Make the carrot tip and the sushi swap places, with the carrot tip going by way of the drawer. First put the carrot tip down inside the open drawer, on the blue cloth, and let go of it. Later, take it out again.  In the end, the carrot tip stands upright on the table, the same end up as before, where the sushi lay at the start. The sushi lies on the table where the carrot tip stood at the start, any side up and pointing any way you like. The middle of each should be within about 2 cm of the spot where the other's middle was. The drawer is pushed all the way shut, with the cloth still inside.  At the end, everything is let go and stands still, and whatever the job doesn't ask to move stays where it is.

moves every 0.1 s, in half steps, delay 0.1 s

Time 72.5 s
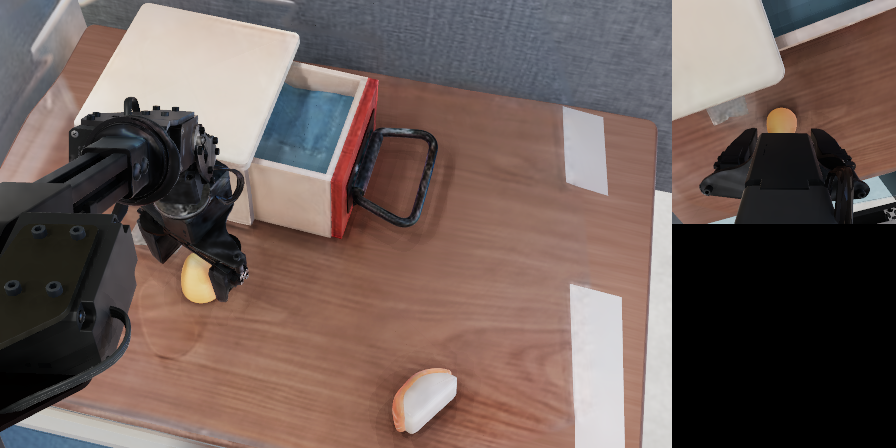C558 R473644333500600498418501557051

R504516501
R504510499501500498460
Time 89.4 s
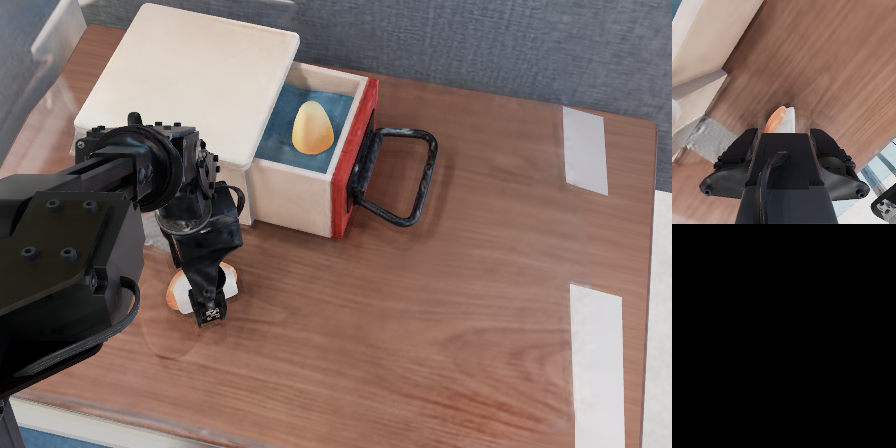C558 R473647331499600491463508592050

R513376520512516501500
R519376526510530501500
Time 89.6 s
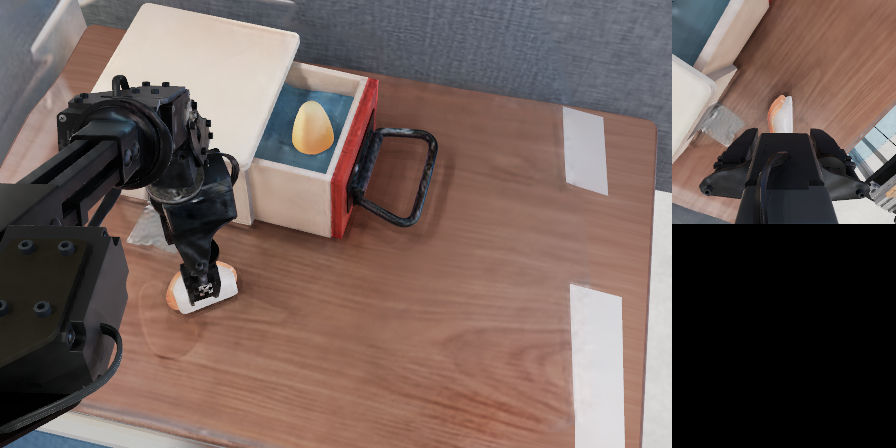C558 R473634332499600491465508593050

R537394544511534499500
R554412557511534499500
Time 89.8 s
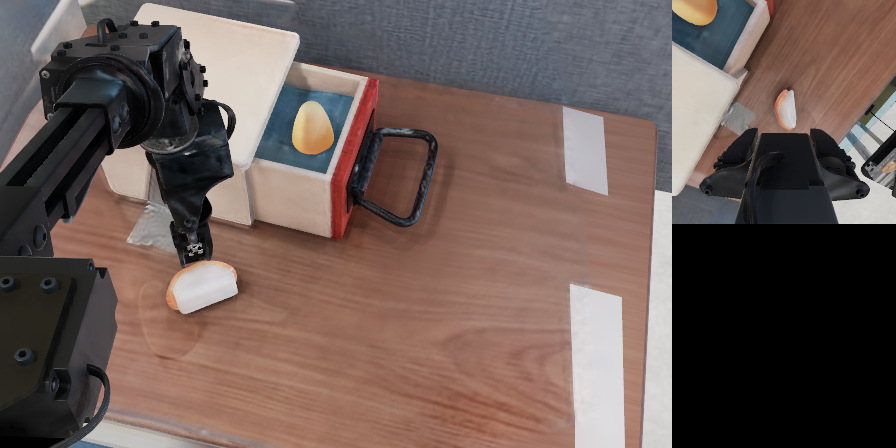C558 R475624337499600493475506597050

R560448559506532500500
R559482554502528501500
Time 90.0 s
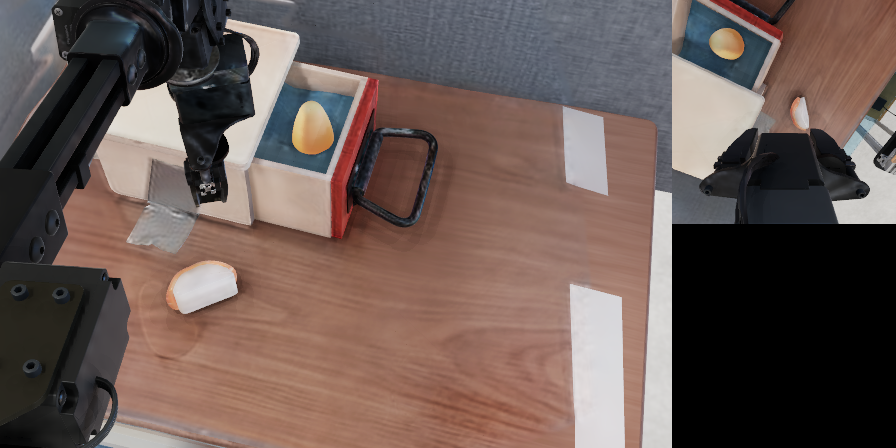C558 R481615343499600500486500599050

R555510547498526501500
R550514543498528501500
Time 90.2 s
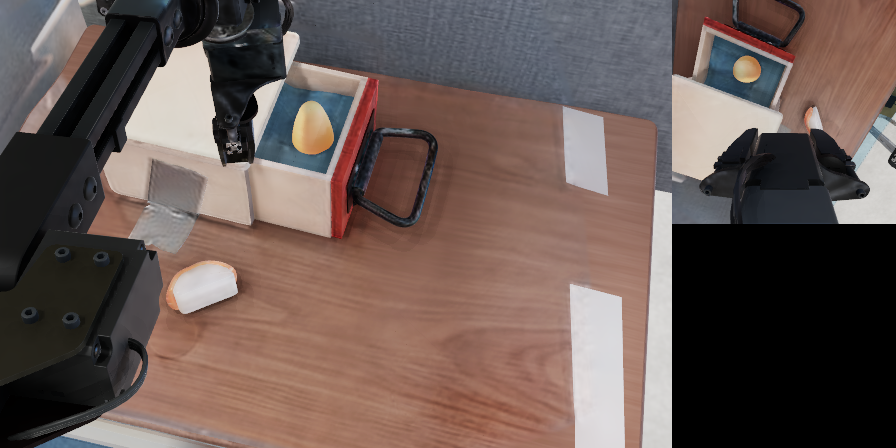C558 R486616349499600499494501600050

R543512537498526501500
R537514529498522501500
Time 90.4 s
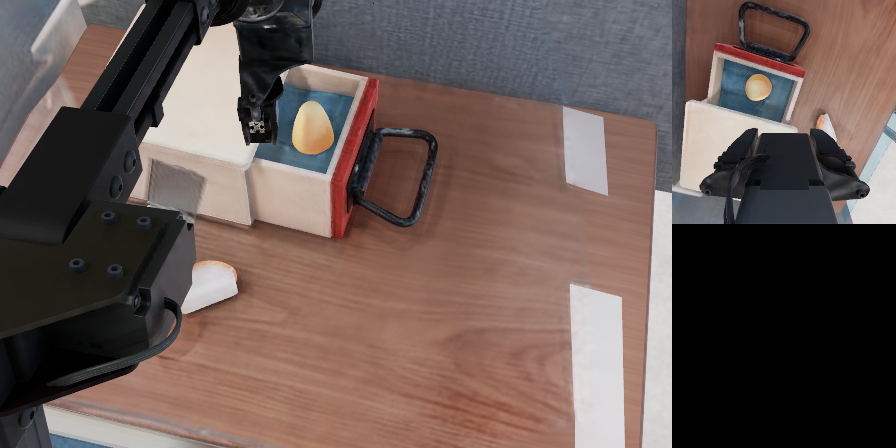C558 R490617353499600499503501600050

R525512515498514501500
R520512510498514501500
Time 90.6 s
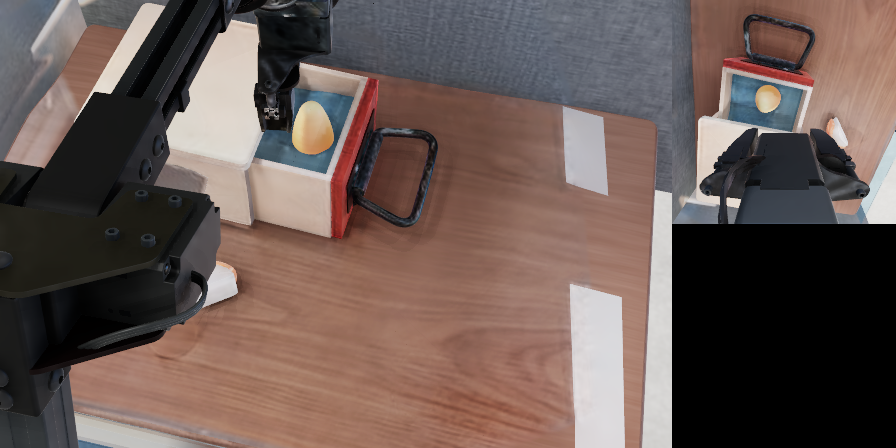C558 R492618355499600498508502600050

R518510511499518502500
R519512512499518502500
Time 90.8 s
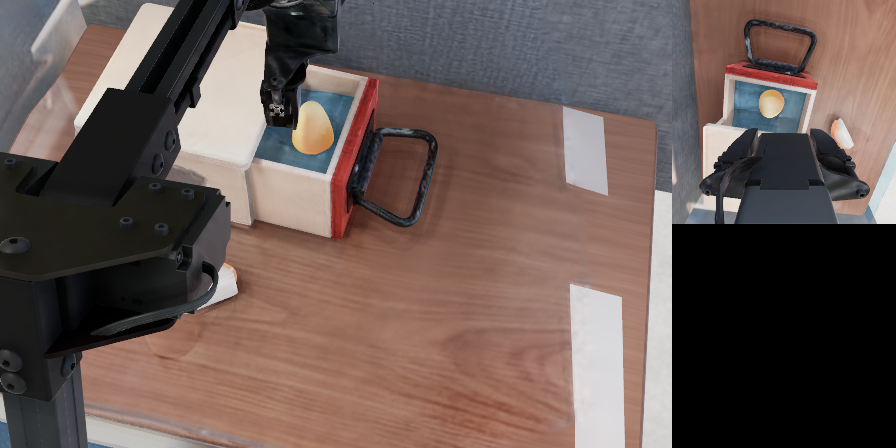C558 R493618357499600499513501599050

R519512507498516501500
R513506506498512501500
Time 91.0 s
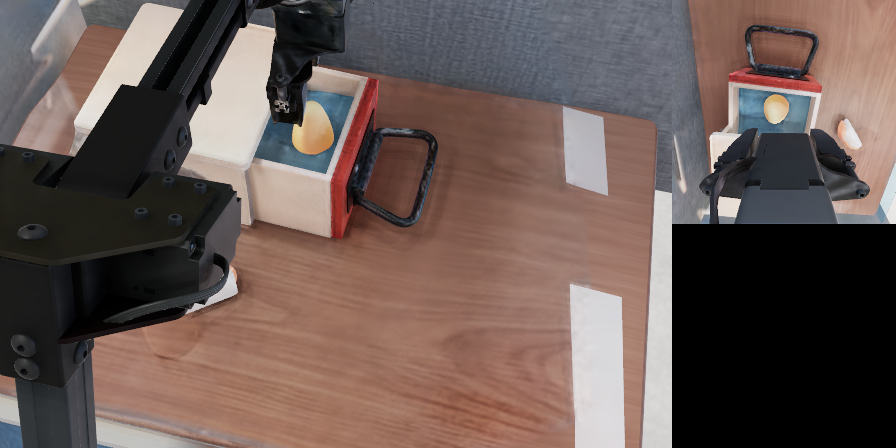C558 R495620358499600499519501598050

R510508503499510502500
R510512503499510502500
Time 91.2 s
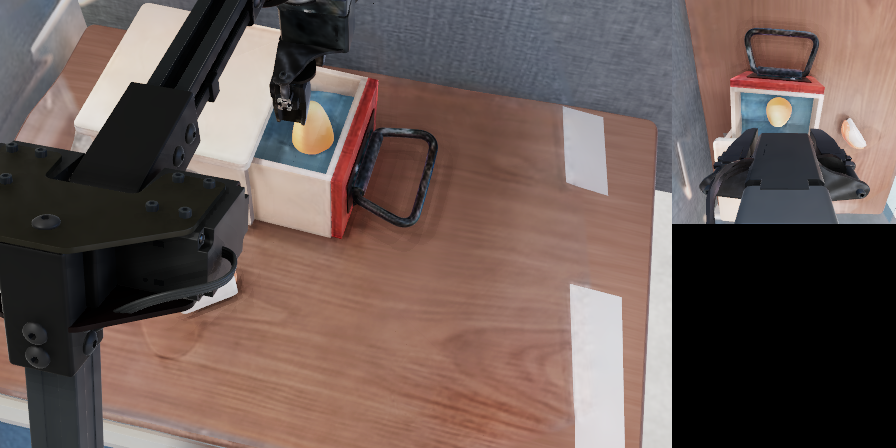C558 R495620358499600498521502598050

R512514503499510502500
R510514501499510502500
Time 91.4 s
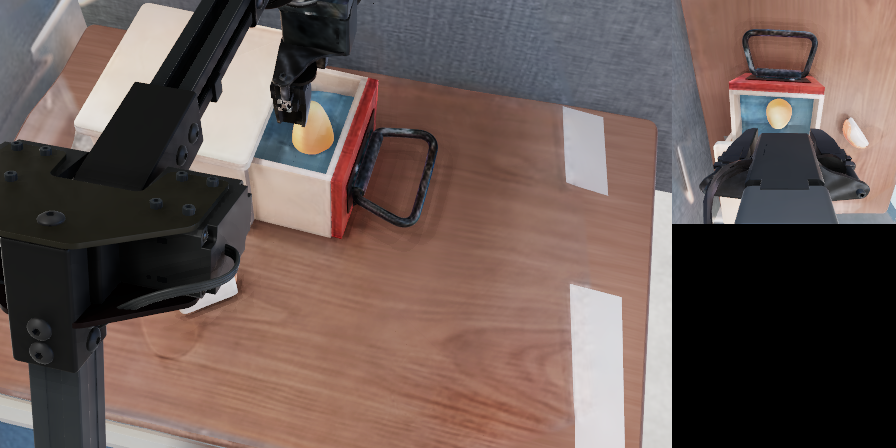C558 R496621359499600498524503597050

R508508500499506502500
R506504500
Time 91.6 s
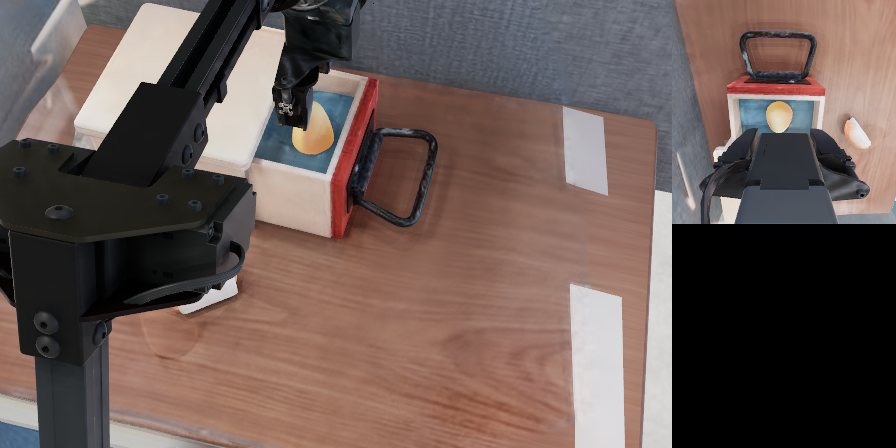C558 R496622359498600497526503596050

R506502500
R504500499
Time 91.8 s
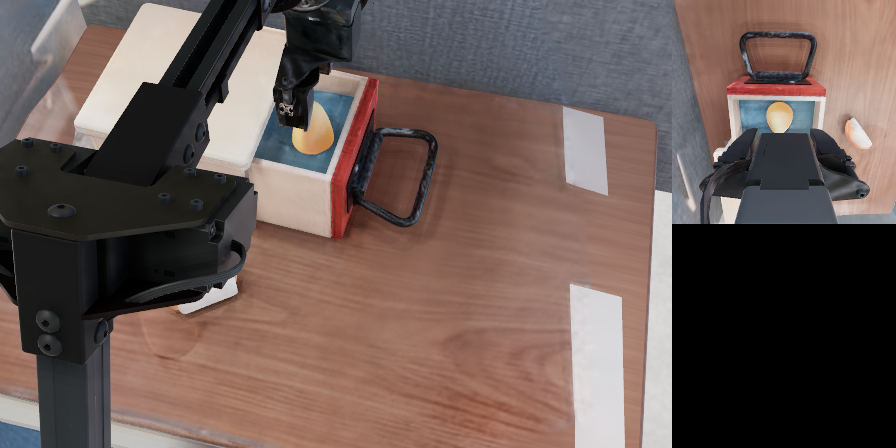C558 R496622359498600497526504596050

R504500499
R504502499
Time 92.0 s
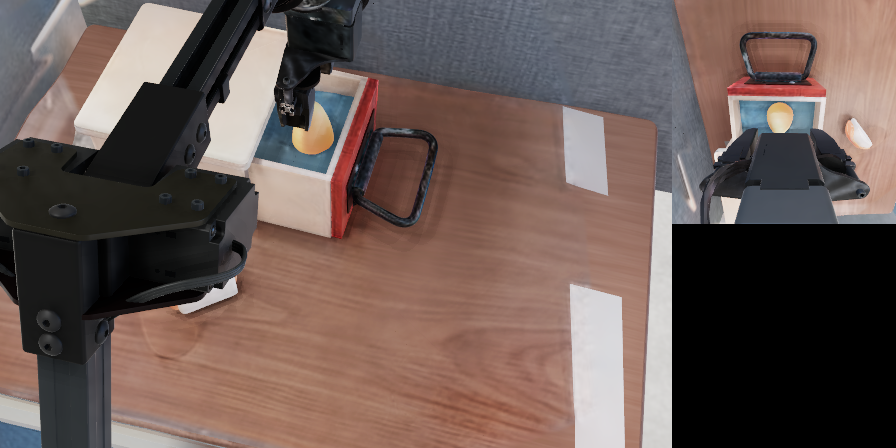C558 R497622359498600497526503596050

hold
hold
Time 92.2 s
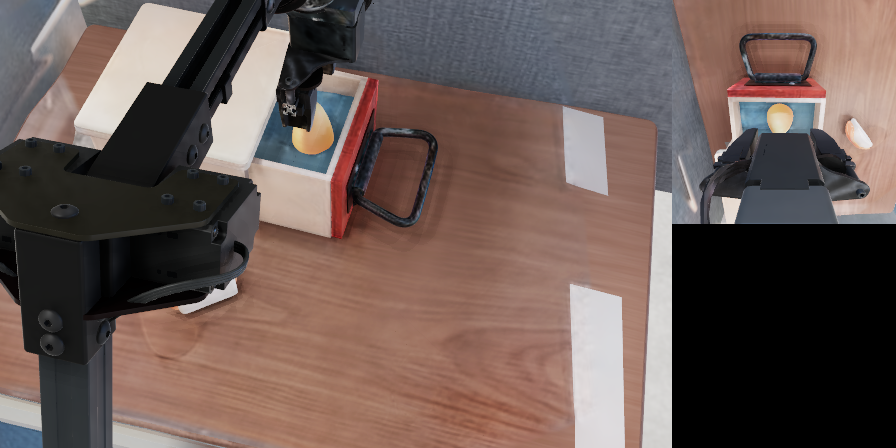C558 R497622359498600497527504596050

hold
R500516500
R499530502
